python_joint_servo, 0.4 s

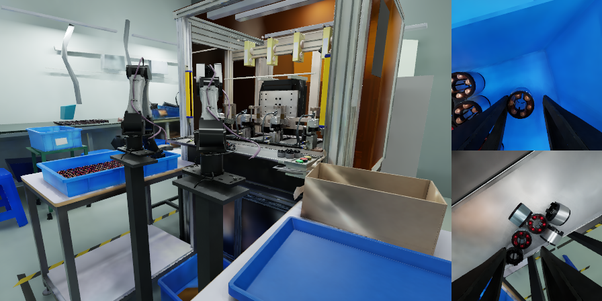R joints 48 147 136 -77 14 75, 366 115 191, 20 -14 -97, -46 -89 4, 49. L joints 51 124 39 6 22 61, 230 417 27, 39 -10 -91, -21 -98 1, 48. Camera -444 -705 376, 71 67 -21, 69 -73 0
right.servo_j([0.836, 2.568, 2.374, -1.347, 0.242, 1.309])
right.gripper.move(0.049)
left.servo_j([0.889, 2.170, 0.674, 0.109, 0.377, 1.063])
left.gripper.move(0.048)

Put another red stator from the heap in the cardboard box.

right.servo_j([0.832, 2.545, 2.275, -1.233, 0.243, 1.296])
left.gripper.move(0.049)
